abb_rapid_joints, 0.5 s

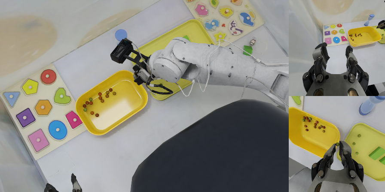R joints -51 -53 40 -106 -37 26 70, 413 -93 89, 30 32 -90, 40 -90 -18, 10. L joints 113 -4 -37 -139 19 48 50, 245 260 185, 92 -17 -34, -18 -98 0, 54. Camera 191 24 1025, 16 -10 -98, -55 -84 0
T_ROB_R: MoveAbsJ [-51.3,-52.9,39.8,-105.5,-37.0,26.5,69.8], vmax, fine, tool0;
T_ROB_R: g_MoveTo 10.5;
T_ROB_L: MoveAbsJ [112.8,-3.6,-36.8,-138.8,19.2,47.6,50.0], vmax, fine, tool0;
T_ROB_L: g_MoveTo 54.1;

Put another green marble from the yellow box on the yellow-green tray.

T_ROB_R: MoveAbsJ [-54.2,-44.7,44.0,-101.7,-31.6,15.1,66.3], vmax, fine, tool0;
T_ROB_R: g_MoveTo 0.0;
T_ROB_L: g_MoveTo 54.6;
